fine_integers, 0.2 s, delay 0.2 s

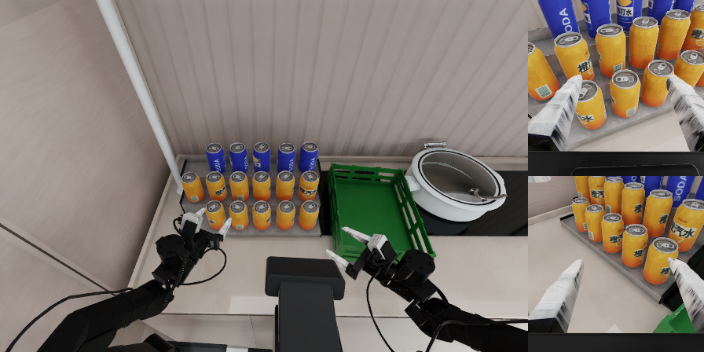R 261 -136 243, 65 75 -11, 76 -65 0, 85. L 315 213 251, 94 -31 -13, -32 -95 -3, 82. Camera -46 46 843, 66 4 -75, 6 -100 -1
26126,-13628,24252,-18201,-8350,-16312,8546,31524,21271,25144,21950,-3895,19382,8172

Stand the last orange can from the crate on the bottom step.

26126,-13626,24253,-18202,-8347,-16311,8630,30362,20426,24823,21729,-3870,19165,8180
